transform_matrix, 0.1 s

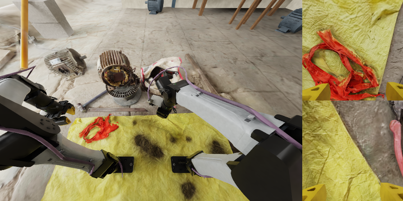R 273 -67 108, 13 9 -99, 90 -43 8, 49. L 221 461 127, -12 -5 -99, 98 18 -12, 49. Camera 53 7 582, 52 0 -85, 0 -100 0
right matrix: 0.419 0.899 0.128 0.273 0.898 -0.431 0.091 -0.067 0.137 0.077 -0.988 0.108; gripper: 0.049
left matrix: -0.183 0.976 -0.115 0.221 0.983 0.179 -0.049 0.461 -0.028 -0.122 -0.992 0.127; gripper: 0.049

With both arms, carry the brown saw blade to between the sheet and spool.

right matrix: 0.594 0.791 0.148 0.258 0.785 -0.610 0.105 -0.127 0.173 0.053 -0.983 0.129; gripper: 0.050
left matrix: -0.174 0.981 -0.090 0.203 0.985 0.172 -0.028 0.468 -0.012 -0.093 -0.996 0.141; gripper: 0.050
